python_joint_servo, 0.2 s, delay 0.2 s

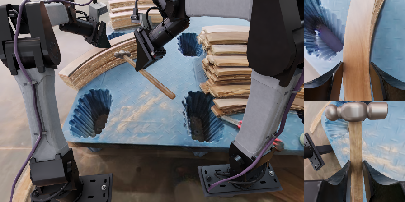R joints 23 103 85 -43 -42 -8, 325 26 303, 7 75 -66, 68 -51 -52, 20. L joints 4 133 114 -31 43 41, 572 173 250, 52 -65 -56, -79 -62 -1, 46. Camera -137 12 666, 65 -3 -76, -7 -100 -2
right.servo_j([0.402, 1.804, 1.484, -0.754, -0.725, -0.135])
right.gripper.move(0.020)
left.servo_j([0.072, 2.321, 1.987, -0.547, 0.752, 0.707])
left.gripper.move(0.046)

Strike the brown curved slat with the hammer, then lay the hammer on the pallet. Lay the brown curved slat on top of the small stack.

right.servo_j([0.530, 1.708, 1.238, -0.680, -0.566, -0.271])
right.gripper.move(0.000)
left.servo_j([0.077, 2.305, 1.969, -0.553, 0.758, 0.698])
left.gripper.move(0.000)
